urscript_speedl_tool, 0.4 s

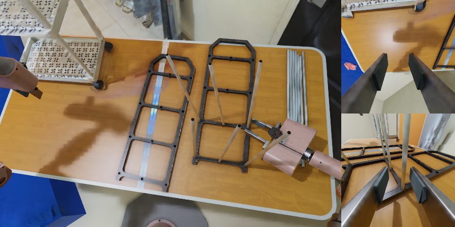R 177 736 213, -77 28 58, 59 -3 81, 34. L -463 584 291, 0 100 1, 98 0 -19, 34. Camera 797, -10 93 34, 99 10 0

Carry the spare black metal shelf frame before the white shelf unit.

speedl(in_tool([0.002, -0.025, -0.127, -0.07, -0.58, 0.24]), a=5) # right
rq_move(145) # right
speedl(in_tool([-0.087, 0.247, 0.116, 0.02, -0.02, 0.02]), a=5) # left
rq_move(145) # left
